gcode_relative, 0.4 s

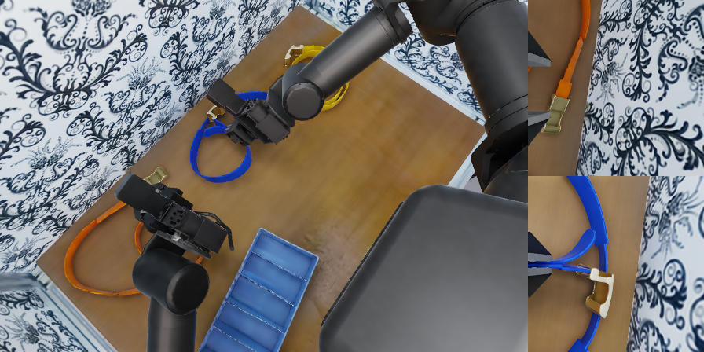R 476 -165 72, 53 9 -84, 17 -99 0, 6. L 462 104 173, 75 14 -64, 17 -98 -1, 45. Camera 176 51 840, 19 -22 -96, -76 -65 0

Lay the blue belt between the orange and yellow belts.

T1 G91 G1 X9.5 Y-0.4 Z-24.8 A1.4 B-8.4 C-1.1 S0.0
T2 G91 G1 X0.0 Y0.0 Z0.0 A0.0 B0.0 C0.0 S45.0
